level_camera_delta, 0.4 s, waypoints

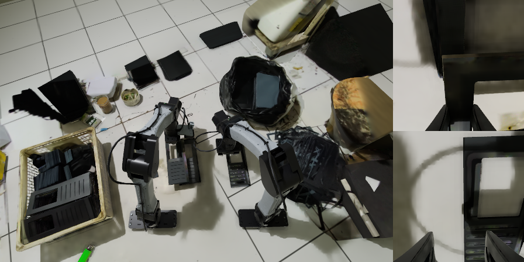R 119 891 358, 1 100 -4, 100 -1 6, 44. L -129 902 430, -1 100 -4, 13 -4 -99, 19. Camera 963, -2 88 47, 100 2 0

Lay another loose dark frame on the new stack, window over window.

R513491498503498501501 L519485498504501498486
